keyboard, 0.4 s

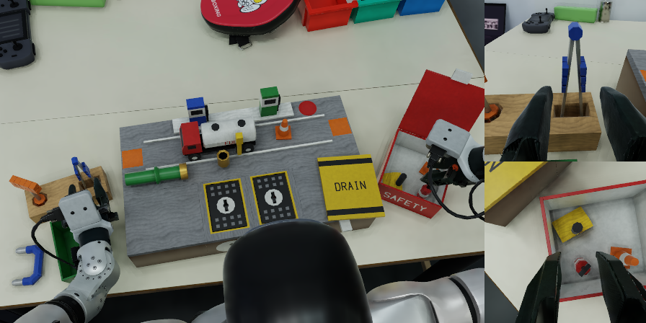R 337 741 372, -41 87 27, 55 0 84, 27. L -284 753 349, -34 14 93, 94 -1 34, 36. Camera 849, 0 88 47, 100 0 0

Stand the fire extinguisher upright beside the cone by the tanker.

R> d13 f8 s4 k1 q1 l1
